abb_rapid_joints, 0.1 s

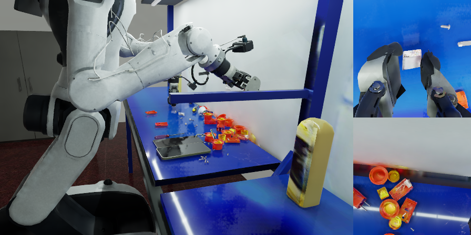R joints -89 -73 91 -126 -75 2 64, 460 -259 190, 81 8 -59, 12 -99 3, 120. L joints 52 -45 -36 -100 33 34 -81, 343 235 31, 0 -1 -100, -15 -99 1, 18. Camera 29 -947 324, 26 92 -29, 96 -27 1
T_ROB_R: MoveAbsJ [-88.8,-73.2,91.3,-125.8,-75.2,1.8,63.9], vmax, fine, tool0;
T_ROB_R: g_MoveTo 120.2;
T_ROB_L: MoveAbsJ [52.2,-45.2,-35.8,-100.2,33.4,33.8,-81.1], vmax, fine, tool0;
T_ROB_L: g_MoveTo 17.6;

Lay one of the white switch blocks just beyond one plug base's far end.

T_ROB_L: MoveAbsJ [51.4,-44.6,-34.7,-100.4,32.8,33.9,-80.6], vmax, fine, tool0;
T_ROB_L: g_MoveTo 0.0;
